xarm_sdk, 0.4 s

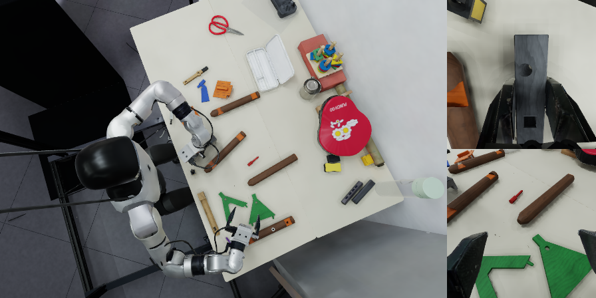R 293 -250 121, 59 71 -37, 77 -64 1, 83. L 205 44 27, -25 -8 -96, -33 94 0, 24. Camera 240 -160 1040, 7 17 -98, 93 -37 0
right.set_servo_cartesian([293.0, -250.1, 121.4, 179.1, -68.1, 51.3])
right.set_gripper_position(850)
left.set_servo_cartesian([205.0, 44.2, 26.9, 179.8, -15.4, -160.7])
left.set_gripper_position(245)

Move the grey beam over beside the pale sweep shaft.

right.set_servo_cartesian([293.0, -250.1, 121.3, 179.4, -68.2, 51.0])
left.set_servo_cartesian([203.6, 41.8, 49.6, 180.1, -16.2, -161.0])
left.set_gripper_position(111)
